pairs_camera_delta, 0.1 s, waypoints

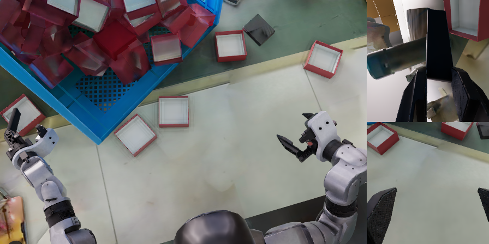R 265 12 808, -51 -45 73, 79 -59 18, 82. L -444 34 870, -66 -52 54, 13 63 76, 21. Camera 964, 0 -27 -96

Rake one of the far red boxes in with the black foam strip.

R: position x=+0 y=+0 z=+0 | L: position x=-1 y=+0 z=-2 rotation rx=+0.0 ry=+0.1 rz=+0.1 grip=-21
